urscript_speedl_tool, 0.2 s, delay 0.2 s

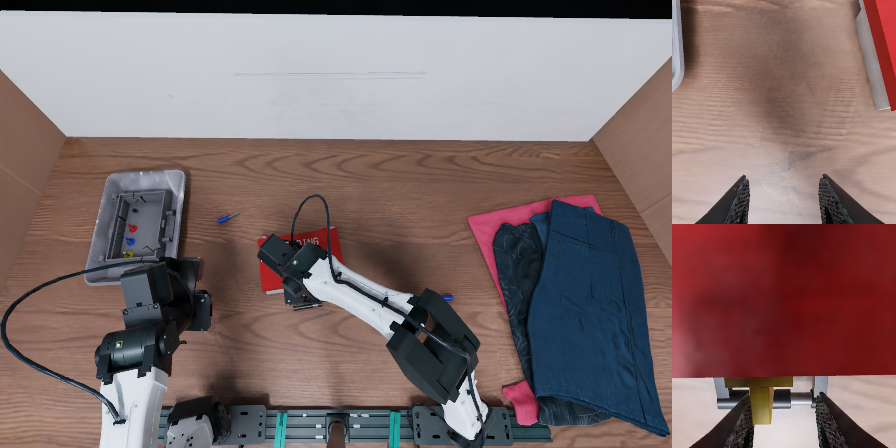R -52 815 230, -3 99 12, 99 1 16, 28. L -269 708 187, -4 86 51, 100 6 -2, 32. Camera 876, 1 89 45, 100 -1 0

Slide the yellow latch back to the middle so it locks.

speedl(in_tool([0.011, -0.017, -0.037, 0.10, 0.10, 0.01]), a=5) # right
rq_move(176) # right
speedl(in_tool([0.089, -0.031, 0.095, -0.19, -0.06, 0.41]), a=5) # left
rq_move(151) # left
